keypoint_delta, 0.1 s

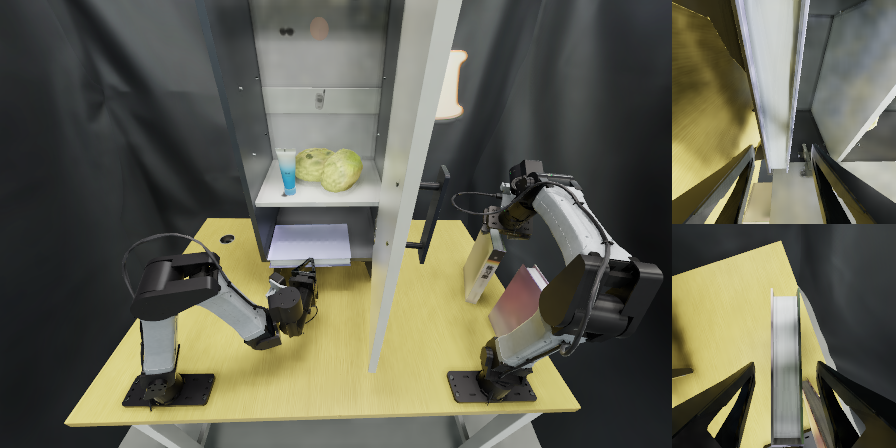R 471 474 571, 15 88 45, 95 -1 -31, 66. L -71 566 508, 18 -2 98, -3 -100 -1, 60. Camera 723, 0 61 79, 100 0 0

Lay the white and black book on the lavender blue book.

R500513501506495508498496511 L492507483507514502494505498
